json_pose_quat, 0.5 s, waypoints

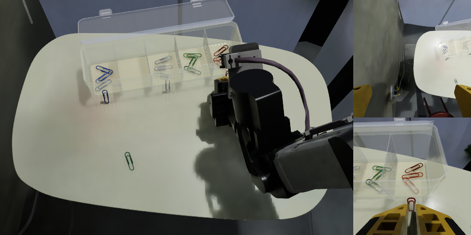R 352 -93 25, 81 16 -56, 20 -98 1, 7. L 268 277 319, 48 1 -88, 1 -100 0, 94. Camera 11 9 704, 37 -1 -93, 2 -100 2
{"right": {"position": [0.352, -0.093, 0.025], "rotation": [0.043, -0.879, -0.091, -0.466], "gripper": 0.007}, "left": {"position": [0.268, 0.277, 0.319], "rotation": [0.004, -0.969, -0.006, -0.247], "gripper": 0.094}}

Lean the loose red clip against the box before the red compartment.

{"right": {"rotation": [0.040, -0.876, -0.092, -0.473], "gripper": 0.026}, "left": {"rotation": [0.004, -0.969, -0.006, -0.248]}}
